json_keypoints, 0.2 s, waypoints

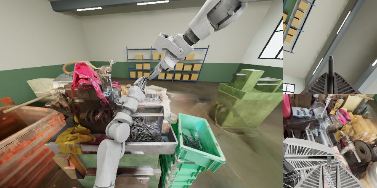R 537 -30 242, 54 48 -70, 84 -33 42, 25. L 561 11 219, 84 -34 42, -20 53 83, 8. Base. Camera 57 24 359, 89 1 -45, 1 -100 0
{"right": {"points": [472.3, -87.2, 325.1, 517.8, -22.3, 232.3, 555.5, -37.2, 251.1]}, "left": {"points": [460.6, 51.6, 168.4, 558.6, 18.1, 230.5, 564.3, 3.2, 207.1]}, "base": [0.0, 0.0, 0.000]}

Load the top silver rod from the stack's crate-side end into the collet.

{"right": {"points": [471.8, -86.9, 324.9, 527.3, -26.0, 237.1, 544.2, -32.6, 245.5]}, "left": {"points": [460.6, 51.6, 168.3, 559.4, 15.9, 227.1, 563.4, 5.4, 210.6]}}
